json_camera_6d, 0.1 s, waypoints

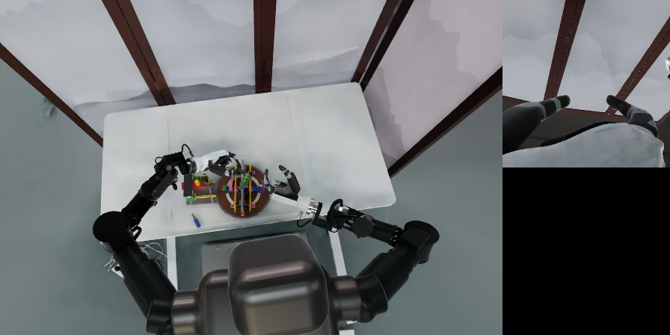R 76 6 1027, -23 -96 14, -92 27 28, 38, tips -32 127 185, -37 179 193, -34 130 137, -57 133 135, -75 133 133. L -42 8 1080, 90 42 -6, 40 -77 49, 12, tips 46 133 180, 52 162 187, 48 129 136, 70 130 131, 89 132 128. Camera 1244, -2 -36 -93
{"right": {"position": [0.076, 0.006, 1.027], "rotation": [0.312, 0.067, 0.948, -0.921, 0.267, 0.284], "gripper": 0.038, "thumb": [-0.032, 0.127, 0.185], "index": [-0.037, 0.179, 0.193], "middle": [-0.034, 0.130, 0.137], "ring": [-0.057, 0.133, 0.135], "little": [-0.075, 0.133, 0.133]}, "left": {"position": [-0.042, 0.008, 1.080], "rotation": [-0.161, 0.468, 0.869, 0.398, -0.775, 0.491], "gripper": 0.012, "thumb": [0.046, 0.133, 0.180], "index": [0.052, 0.162, 0.187], "middle": [0.048, 0.129, 0.136], "ring": [0.070, 0.130, 0.131], "little": [0.089, 0.132, 0.128]}}

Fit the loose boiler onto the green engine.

{"right": {"position": [0.076, 0.007, 1.027], "rotation": [0.314, 0.057, 0.948, -0.917, 0.277, 0.287], "gripper": 0.043, "thumb": [-0.031, 0.127, 0.185], "index": [-0.037, 0.179, 0.193], "middle": [-0.034, 0.130, 0.137], "ring": [-0.057, 0.133, 0.135], "little": [-0.075, 0.133, 0.133]}, "left": {"position": [-0.045, 0.011, 1.081], "rotation": [-0.191, 0.402, 0.895, 0.438, -0.781, 0.444], "gripper": 0.000, "thumb": [0.046, 0.132, 0.180], "index": [0.052, 0.163, 0.188], "middle": [0.048, 0.129, 0.136], "ring": [0.069, 0.130, 0.131], "little": [0.089, 0.132, 0.128]}}
